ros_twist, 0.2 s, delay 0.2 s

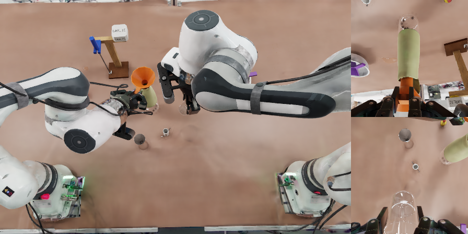R 219 -34 325, -12 3 -99, 97 21 -12, 46. L 283 149 290, 67 -25 -70, 34 94 -1, 16. Camera -82 9 1055, 33 0 -94, -1 -100 -1

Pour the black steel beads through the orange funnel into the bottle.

right_twist: {linear: {x: -0.031, y: -0.059, z: -0.079}, angular: {x: -0.23, y: -0.07, z: -0.09}}
right_gripper: {position: 0.007}
left_twist: {linear: {x: 0.000, y: 0.000, z: 0.000}, angular: {x: 0.00, y: 0.00, z: 0.00}}
left_gripper: {position: 0.000}
